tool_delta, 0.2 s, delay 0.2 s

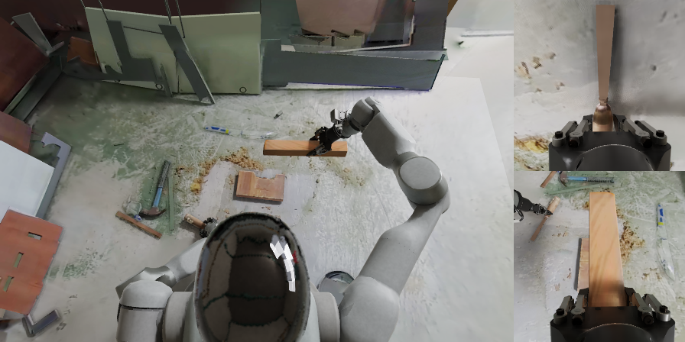R 214 1152 617, -50 87 2, 5 0 100, 44. L -216 1484 410, -40 84 36, -48 14 -86, 29. Camera 1506, 2 91 42, 100 -2 0

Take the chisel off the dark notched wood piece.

R500500500500500500456 L500499500500500501533
